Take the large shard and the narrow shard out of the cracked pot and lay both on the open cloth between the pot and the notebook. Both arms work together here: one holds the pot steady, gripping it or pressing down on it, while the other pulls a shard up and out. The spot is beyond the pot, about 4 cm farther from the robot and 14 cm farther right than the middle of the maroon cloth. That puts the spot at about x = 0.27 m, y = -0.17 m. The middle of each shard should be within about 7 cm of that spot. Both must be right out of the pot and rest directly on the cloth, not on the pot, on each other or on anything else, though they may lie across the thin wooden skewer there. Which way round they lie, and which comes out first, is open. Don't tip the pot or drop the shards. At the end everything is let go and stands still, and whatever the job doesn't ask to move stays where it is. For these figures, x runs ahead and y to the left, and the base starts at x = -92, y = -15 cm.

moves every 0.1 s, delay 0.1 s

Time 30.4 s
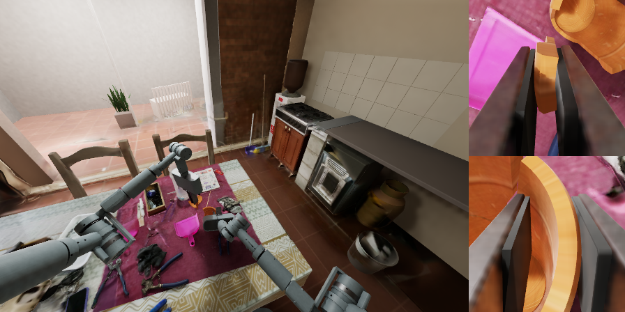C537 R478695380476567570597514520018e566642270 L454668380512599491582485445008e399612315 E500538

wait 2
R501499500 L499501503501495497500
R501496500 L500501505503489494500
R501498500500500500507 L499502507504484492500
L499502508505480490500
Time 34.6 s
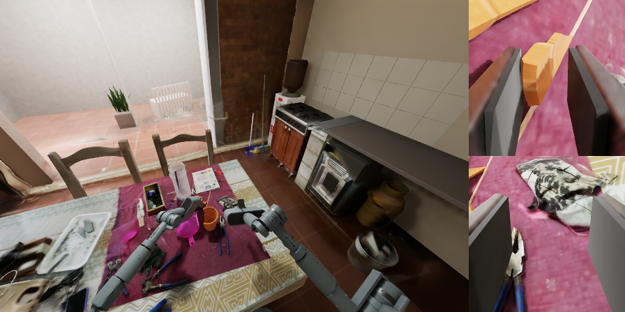C537 R505668372476567570597513520037e592647271 L454706403535566567556428542024e408650264 E500538

L497503491e489502494
L492502485
L491501481
L490501479
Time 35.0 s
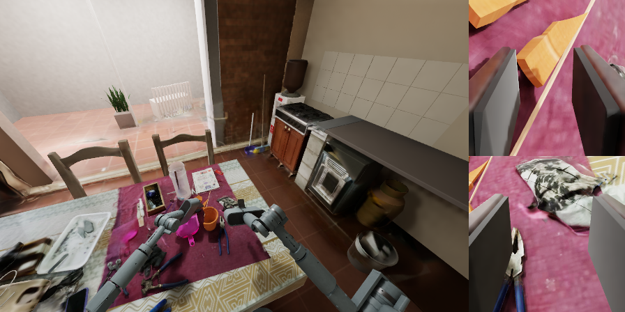C537 R505668372476567570597513520037e592647271 L452706398535566567556428541025e405651260 E500538

L494502487
L498502496
hold
hold
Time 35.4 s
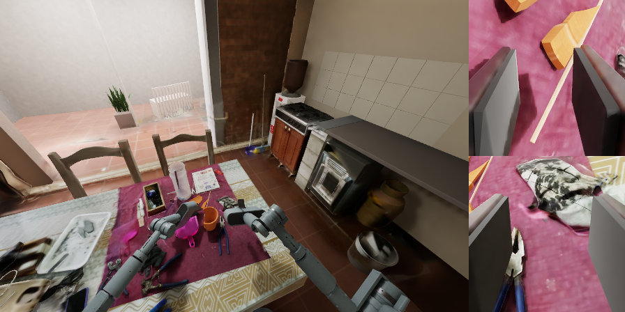C537 R505668372476567570597513520037e592647271 L451707395535566567556428541025e403652256 E500538

L498488498
L495476496
L488464492498499501500
L481456487496499502500
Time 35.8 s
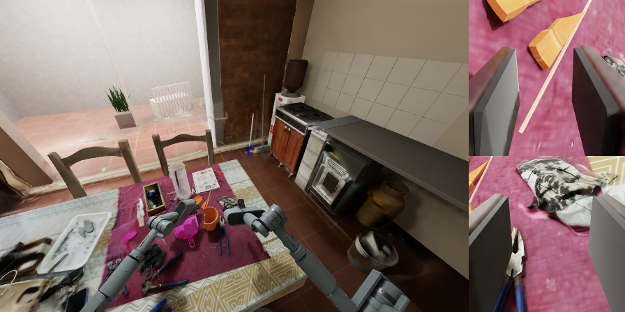C537 R505668372476567570597513520037e592647271 L448698392534568565556430544025e401652256 E500538

L474458482492499503500
L468464478488499505500
L466464478488499506500
L465465478488498506500
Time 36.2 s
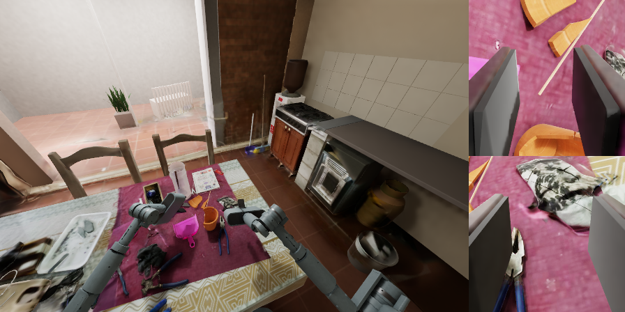C537 R505668372476567570597513520037e592647271 L437684383529579555560441554025e396650259 E500538

L472472484490498505500e493492521
L480478489493499504500e497493518
L490488494496500501500
L498496500
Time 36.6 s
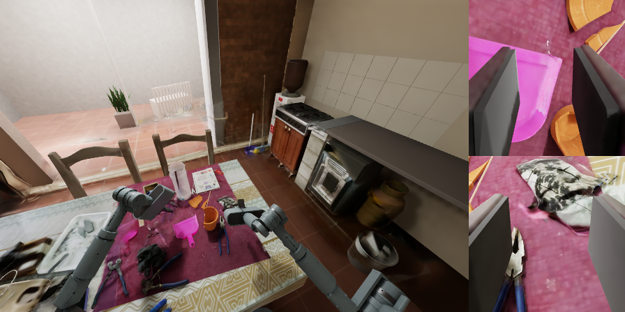C537 R505668372476567570597513520037e592647271 L426673376522587543562453563025e392647267 E500538

hold
hold
hold
hold
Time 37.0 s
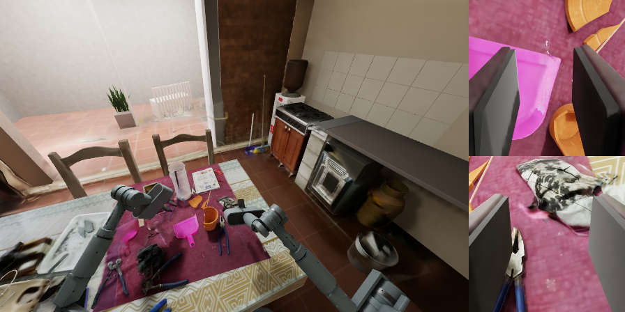C537 R505668372476567570597513520037e592647271 L426673376523587543562453563025e392647267 E500538

hold
hold
hold
hold
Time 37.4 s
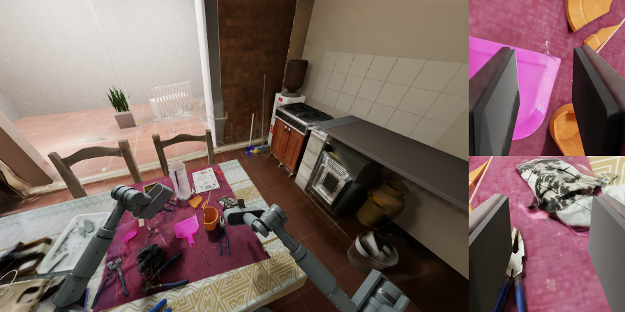C537 R505668372476567570597513520037e592647271 L426673376523587543562453563025e391647267 E500538

hold
hold
hold
hold
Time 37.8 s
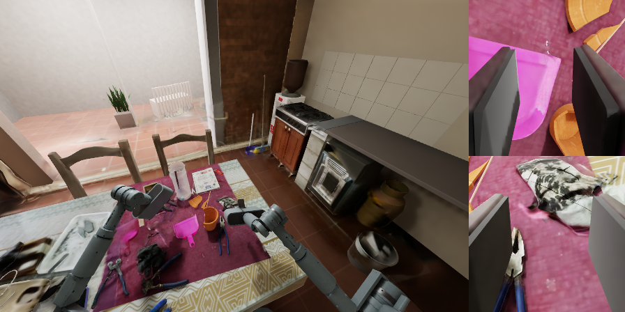C537 R505668372476567570597513520037e592647271 L426673376523587543562453563025e391647267 E500538

hold
hold
hold
hold
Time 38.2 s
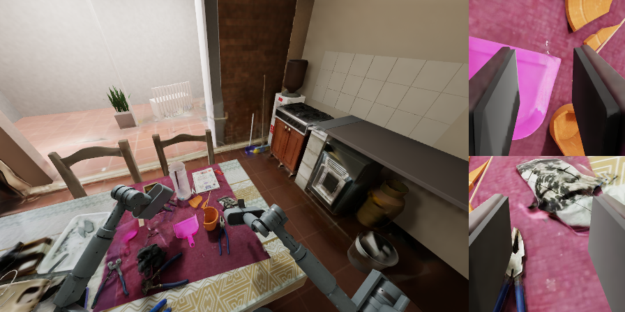C537 R505668372476567570597513520037e592647271 L426673376523587543562453563025e391647267 E500538

done
